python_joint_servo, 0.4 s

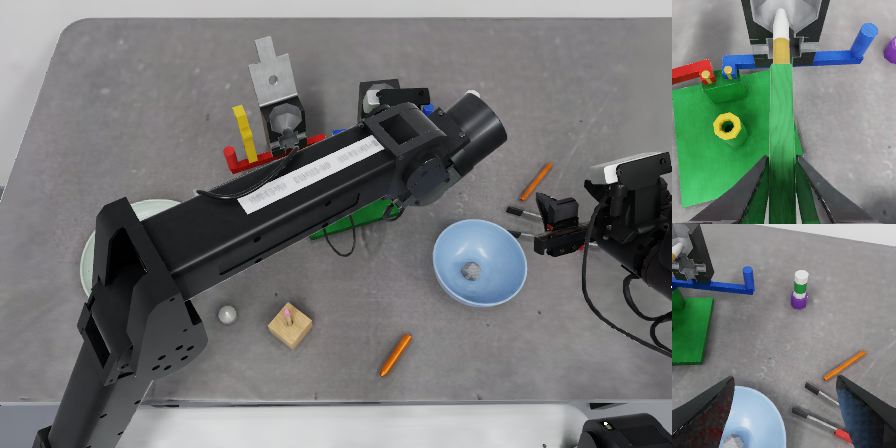R joints 4 44 41 -29 -10 -6, 285 -261 219, 80 21 -57, 26 -97 1, 60. L joints -56 126 119 -60 -33 -54, 369 -63 162, 63 4 -78, 7 -100 1, 14. Camera -9 14 713, 46 -1 -89, -1 -100 0
right.servo_j([0.075, 0.762, 0.721, -0.509, -0.179, -0.099])
right.gripper.move(0.060)
left.servo_j([-0.984, 2.202, 2.078, -1.039, -0.575, -0.938])
left.gripper.move(0.014)

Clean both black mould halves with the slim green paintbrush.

left.servo_j([-1.014, 2.170, 1.977, -0.978, -0.577, -0.964])
left.gripper.move(0.000)
